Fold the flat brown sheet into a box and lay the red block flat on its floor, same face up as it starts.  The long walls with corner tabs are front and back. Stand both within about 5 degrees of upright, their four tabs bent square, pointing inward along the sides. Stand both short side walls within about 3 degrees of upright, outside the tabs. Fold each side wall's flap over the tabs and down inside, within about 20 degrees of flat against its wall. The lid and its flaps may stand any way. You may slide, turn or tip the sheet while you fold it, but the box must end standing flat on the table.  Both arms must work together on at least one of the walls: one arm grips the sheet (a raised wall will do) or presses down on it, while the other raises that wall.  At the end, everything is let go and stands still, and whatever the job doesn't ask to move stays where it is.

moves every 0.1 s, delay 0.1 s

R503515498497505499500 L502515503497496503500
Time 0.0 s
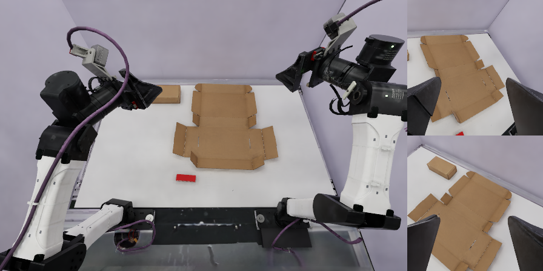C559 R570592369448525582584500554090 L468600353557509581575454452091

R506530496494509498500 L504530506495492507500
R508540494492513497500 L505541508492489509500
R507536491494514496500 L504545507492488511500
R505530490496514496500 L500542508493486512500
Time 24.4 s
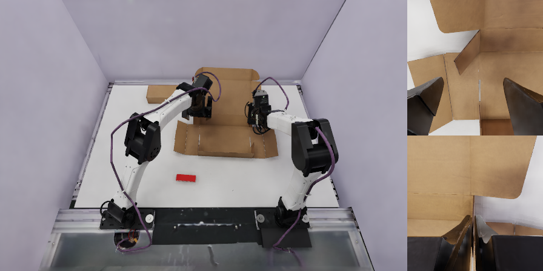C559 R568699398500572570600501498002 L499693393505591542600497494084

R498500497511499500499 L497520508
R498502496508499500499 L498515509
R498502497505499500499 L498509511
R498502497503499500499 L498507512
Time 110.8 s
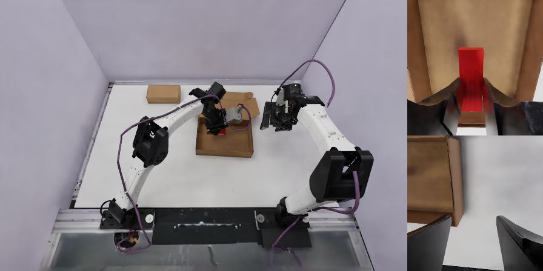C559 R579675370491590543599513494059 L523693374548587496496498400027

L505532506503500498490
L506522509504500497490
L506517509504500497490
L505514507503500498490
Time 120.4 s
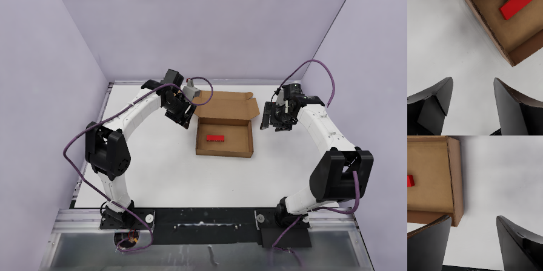C559 R579675370491590543599513494059 L484676373536590523576485437058

done
